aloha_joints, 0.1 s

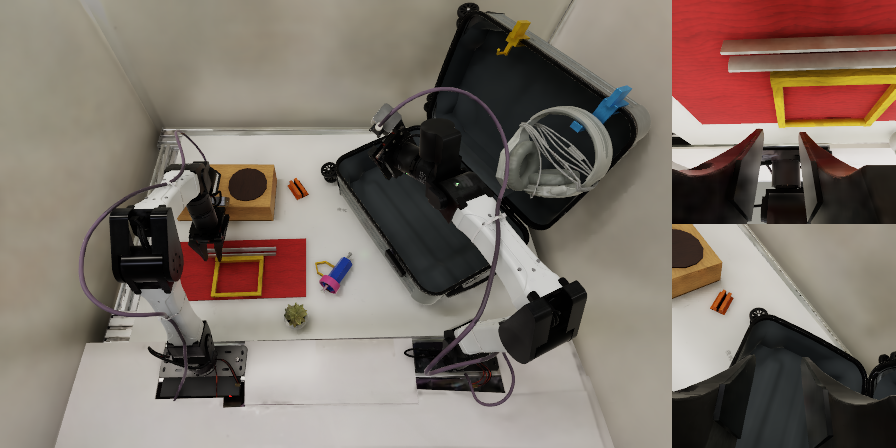R joints 22 78 76 -16 -15 -28, 387 -113 333, 76 59 -29, 65 -65 39, 41. L joints 1 106 76 -70 0 1, 257 308 73, -17 -1 -99, 1 -100 1, 31. Camera -180 5 950, 52 -2 -86, -2 -100 2
[0.019, 1.845, 1.319, -1.219, 0.004, 0.011, 0.36, 0.389, 1.355, 1.318, -0.272, -0.257, -0.494, 0.47]

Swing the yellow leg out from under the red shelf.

[0.019, 1.845, 1.319, -1.219, 0.004, 0.011, 0.37, 0.436, 1.435, 1.406, -0.319, -0.356, -0.419, 0.49]
